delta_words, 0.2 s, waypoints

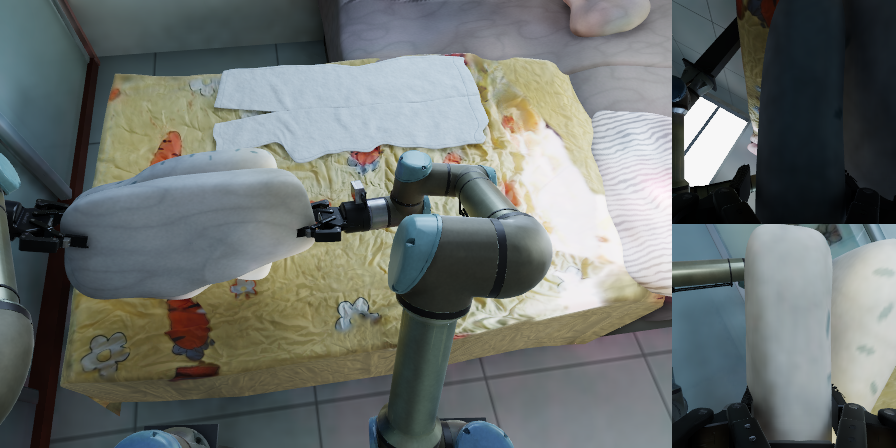R -66 941 487, -98 -8 -21, -22 45 86, 57. L -469 831 410, 90 43 6, -27 45 85, 69. Camera 1125, 3 89 46, 100 -3 0

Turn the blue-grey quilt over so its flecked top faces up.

R right 2 up 5 tipaway 10 cw 1 tipleft 3 close 40 L right 6 up 8 near 13 tipaway 10 cw 1 tipleft 2 close 39
